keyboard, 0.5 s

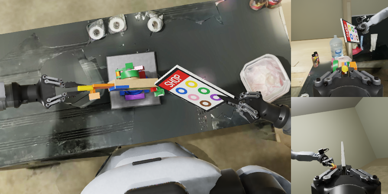R 207 1017 172, -94 -15 31, 24 36 90, 8. L -176 1045 195, 94 31 15, 15 4 -99, 15. Camera 1500, 0 99 16, 100 0 0

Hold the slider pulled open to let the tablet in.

R> a58 f10 s5 i6 q8 l8 x8 L> x15
